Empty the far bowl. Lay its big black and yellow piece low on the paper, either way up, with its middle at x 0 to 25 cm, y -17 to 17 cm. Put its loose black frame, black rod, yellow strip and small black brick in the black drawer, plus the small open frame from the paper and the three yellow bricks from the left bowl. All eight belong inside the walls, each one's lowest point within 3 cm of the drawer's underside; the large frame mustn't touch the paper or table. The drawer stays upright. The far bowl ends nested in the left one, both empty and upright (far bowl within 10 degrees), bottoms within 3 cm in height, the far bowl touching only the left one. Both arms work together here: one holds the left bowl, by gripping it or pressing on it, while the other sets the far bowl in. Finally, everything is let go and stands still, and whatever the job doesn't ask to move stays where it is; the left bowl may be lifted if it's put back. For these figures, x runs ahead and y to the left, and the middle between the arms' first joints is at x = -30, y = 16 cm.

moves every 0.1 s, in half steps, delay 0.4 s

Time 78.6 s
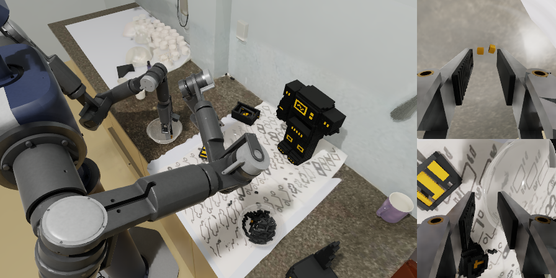C549 R517722439534591523575459551025e519654345 L463740457501600499486499401026e396700465

L500500500500500500494
L499500502500500500494
L500500500500500500494
L500500500500500500494
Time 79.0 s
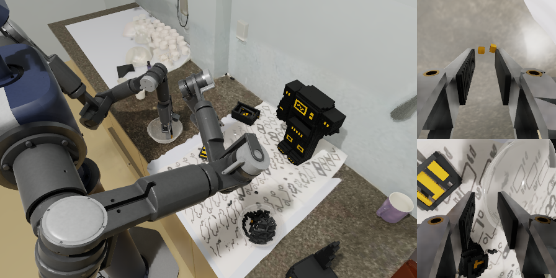C549 R517722439534591523575459551025e519654345 L463740457500600500486500401021e396699466

L500500500500500500495
L500500500500500500495
L500500500500500500495
L500500500500500500495
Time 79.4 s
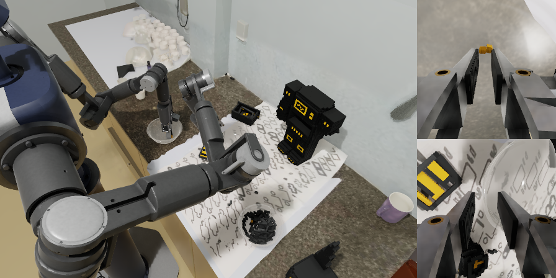C549 R517722439534591523575459551025e519654345 L463740457500600500486500401012e396699466

L500500500500500500507
L500488500
L500476500
L502480501
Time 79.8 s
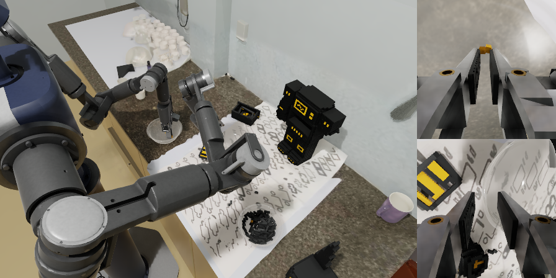C549 R517722439534591523575459551025e519654345 L463740457500600500486500401010e396699466

L503480500e510484534
L500474500e512480542
L501480508
L502480504
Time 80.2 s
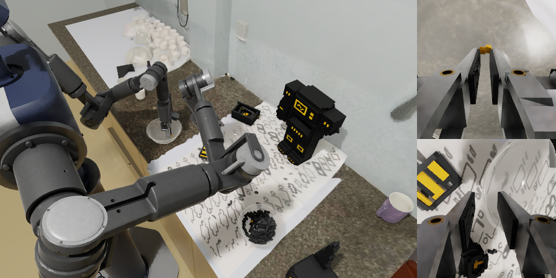C549 R517722439534591523575459551025e519654345 L462738458500600500486500401010e397698467

L500474500
L503480500e509482528
L503480500e510480534
L500474507
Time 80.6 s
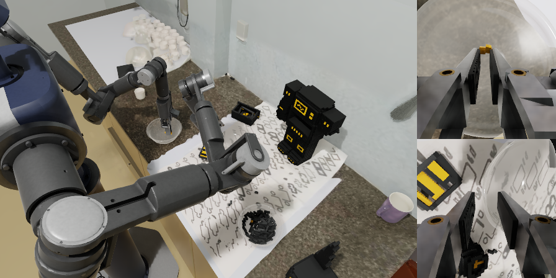C549 R517722439534591523575459551025e519654345 L462734457500600500486500401010e399696472

L502480504
L503480500
L500474500e513478524
L503480500e510478531
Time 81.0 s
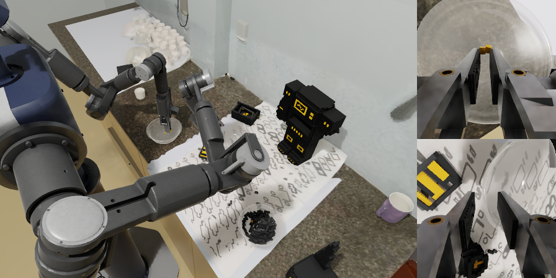C549 R517722439534591523575459551025e519654345 L462729457499600500486500401010e401693475

L503480507
L500474503
L503480500
L503492500e503488517
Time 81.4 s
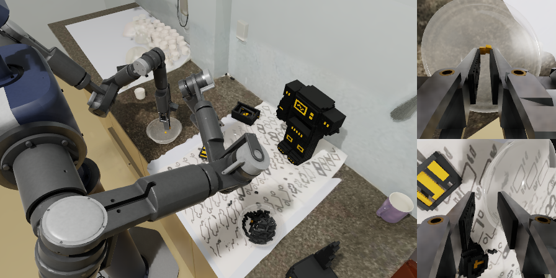C549 R517722439534591523575459551025e519654345 L462724457500600499486499401010e404690477

Le500492517
L501500506
hold
hold
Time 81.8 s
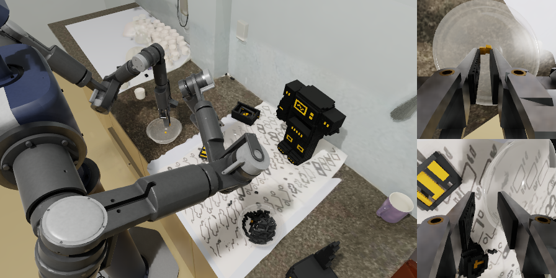C549 R517722439534591523575459551025e519654345 L462721457500600500486500401010e405687479

L503500500500496500500e501500498
L514502500497488498500e503498500
L532502500493478495500e505494503
L548502502491468496500e508490503
L561504506486458495500e510488502
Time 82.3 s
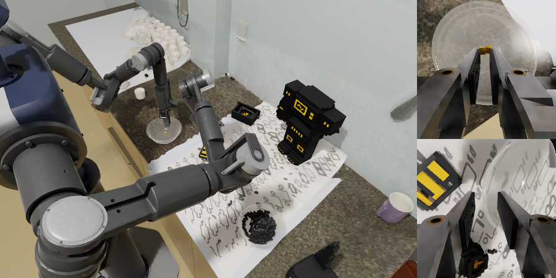C549 R517722439534591523575459551025e519654345 L462721457500600500486500401010e405686481

L575504508483448493500e509486504
L584502512480442493500e511484505
L592500518477438491500e512482504
L598500524474432492500e512482504
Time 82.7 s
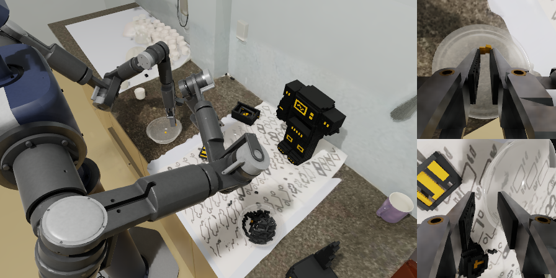C549 R517722439534591523575459551025e519654345 L472722458505600493511493401010e406685481

L602500532469428495500e515480503
L605498539466426496500e517476504
L605496542466424496500e515478503
L601498548463424496500e516478501
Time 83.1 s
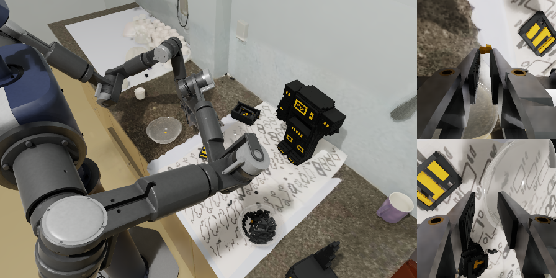C549 R517722439534591523575459551025e519654345 L493722461517597481555474420010e409681482

L595498552460426499500e516478501
L587498553460430501500e516474501
L583498553461432500500e514476500
L574500551461438500500e513480499
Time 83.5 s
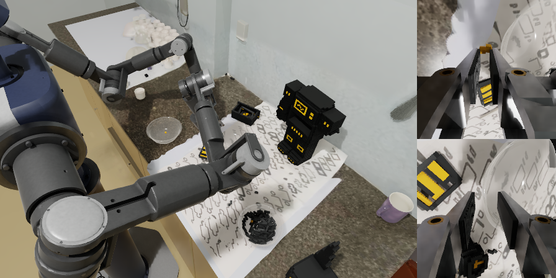C549 R517722439534591523575459551025e519654345 L513722468533590471584458465010e411677483

L565502547461444500500e513480499
L555502543463448501500e510482500
L544504538467454502500e508486499
L534504531473462501500e507488497
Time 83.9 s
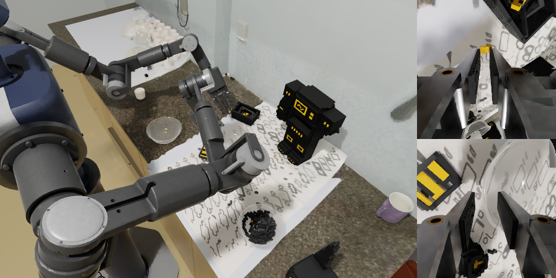C549 R517722439534591523575459551025e519654345 L532722480550580468586457527010e414673483

L527504524477470501500e506490499
L519504515483480500500e506490499
L510500510490490500500e503494500
L503500502e502496501
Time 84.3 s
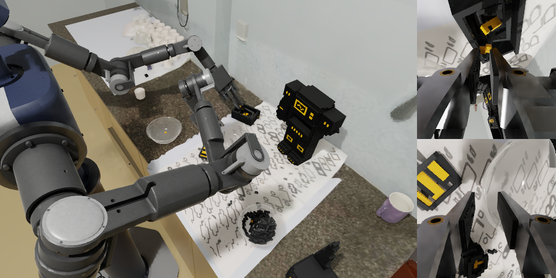C549 R517722439534591523575459551025e519654345 L544722489562572469568470567010e416669483

hold
hold
hold
hold
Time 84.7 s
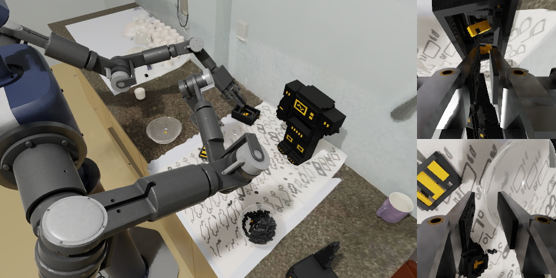C549 R517722439534591523575459551025e519654345 L547723492566569470559479578010e417667483

L495510504493500500500
L493520507486500502500
L493516510489498502500
L497516508e496492519
L499526502e496494517
L498522503
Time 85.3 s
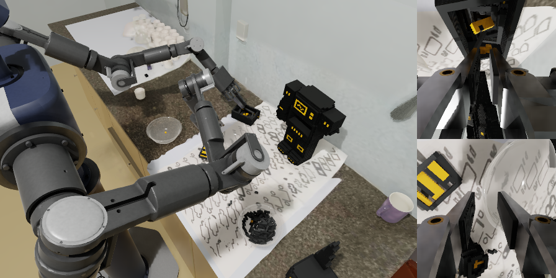C549 R517722439534591523575459551025e519654345 L547725491565568466559482579010e418666484

L496518502
L499518502
L500512500500500500514
L498502499499500502511
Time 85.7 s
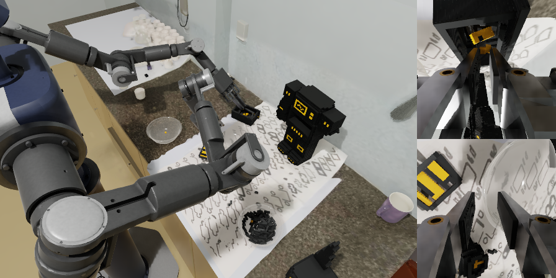C549 R517722439534591523575459551025e519654345 L547728492566566465558485580010e418664487

L500500500500500500508
hold
hold
hold
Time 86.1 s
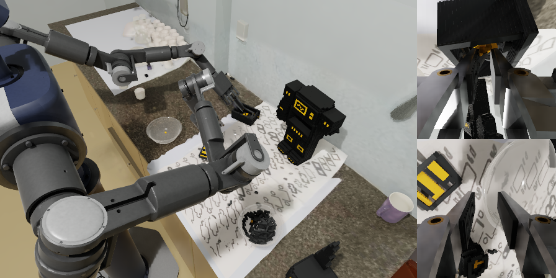C549 R517722439534591523575459551025e519654345 L546731492565567465558485580015e418663487

L493490503
L488480506
L492486504e485510519
L499484502e490502522
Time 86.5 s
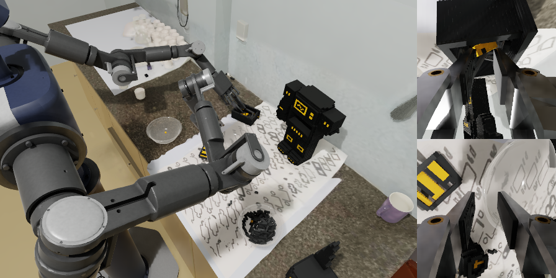C549 R517722439534591523575459551025e519654345 L546731492565567465558485580018e417664488

L495482507
L498482503
L500480500500500500495
L500476500500500500495
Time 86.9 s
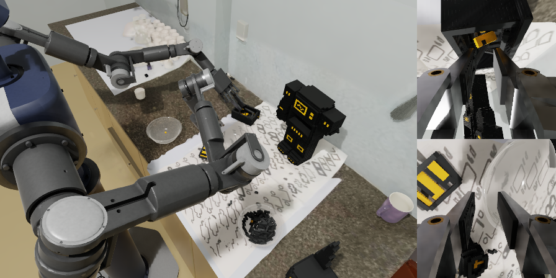C549 R517722439534591523575459551025e519654345 L545728492566566464558486580018e415666489

L502480501500500500495e496492517
L500494503e497492515
L497502505
hold
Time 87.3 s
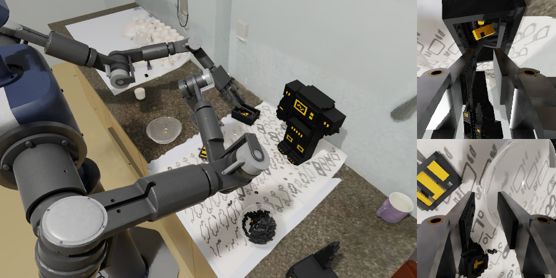C549 R517722439534591523575459551025e519654345 L545723493566567464558486580017e414666490

hold
L497498500e499500502
L487494501502504501500e492506509
L476488500502508501500e484510516
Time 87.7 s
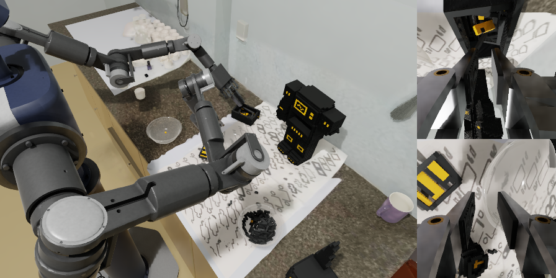C549 R517722439534591523575459551025e519654345 L545722492565567464558486580014e414666492

L462482498503510502500e472520522
L444482493505512503500e463528528
L430484485505516503500e454532534
L413490474507520507500e450530536
L396496467509524508500e445528537
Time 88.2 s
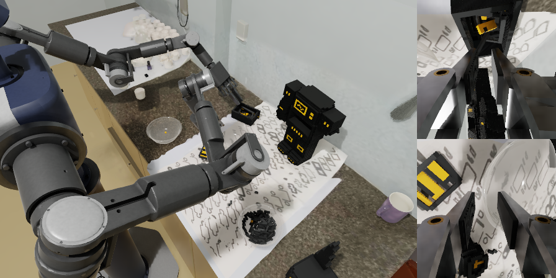C549 R517722439534591523575459551025e519654345 L540719492563568462562485577014e410668495

L383502458510528510500e440528537
L368510452510528514500e439526535
L358516445511530515500e438524533
L352520446511532515500e439520531
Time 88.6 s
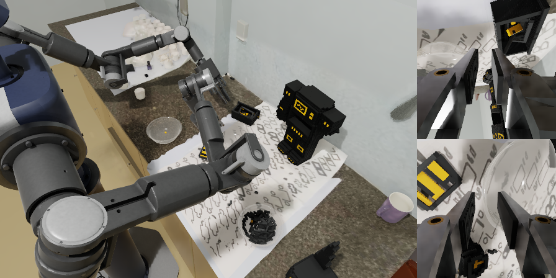C549 R517722439534591523575459551025e519654345 L522715486553572456574485565014e401673502

L350522449510532517500e442516528
L356522458510528517500e447514524
L370518466511526515500e452510520
L389514474509522511500e461506517
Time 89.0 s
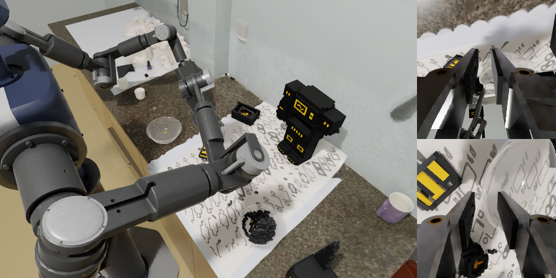C549 R517722439534591523575459551025e519654345 L492718474534581452589490545014e389678509

L418510482506516509500e469506513
L451508490504508505500e483504507
L482504497e492502504
L496502499
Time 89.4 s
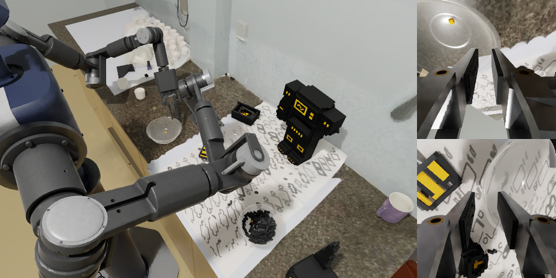C549 R517722439534591523575459551025e519654345 L467721466517587453596497528014e380681513

hold
hold
hold
L502528497e493512493
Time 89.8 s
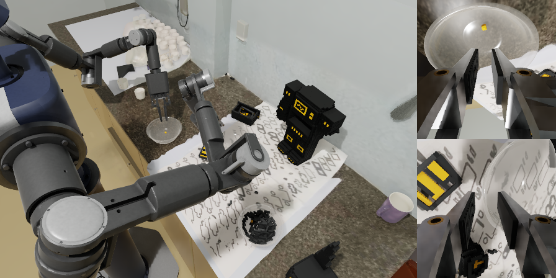C549 R517722439534591523575459551025e519654345 L458722464511588454597500523014e376682514

L504584488500498500500e480538476
L497596483e473544472
L492550487e486522485
L496512495
L500502500
hold
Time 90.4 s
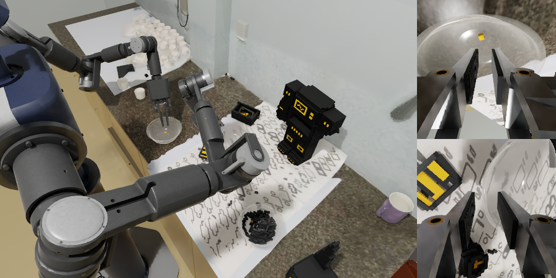C549 R517722439534591523575459551025e519654345 L458732463512588455597499524014e374685513

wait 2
L503506500
L508510499
L505512496
L502512497
L500508497
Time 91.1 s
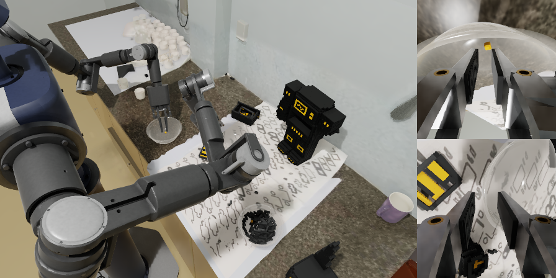C549 R517722439534591523575459551025e519654345 L458737462511588454597500524014e372688511

L500506497
hold
hold
L500500500500498500495
